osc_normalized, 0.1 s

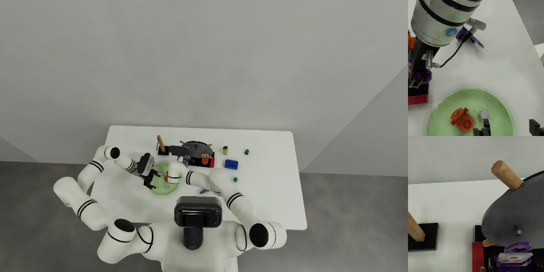R 447 59 105, 57 -9 -82, -14 -99 1, 46. L 305 213 163, -9 -43 -90, -97 26 -2, 56. Camera -86 -41 1330, 49 0 -87, -2 -100 -1

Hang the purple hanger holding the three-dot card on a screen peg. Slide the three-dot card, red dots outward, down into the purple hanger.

[0.000, -0.003, 0.001, 0.000, 0.000, 0.000, 1.00, 0.000, 0.005, 0.006, 0.000, 0.000, 0.000, -0.89]
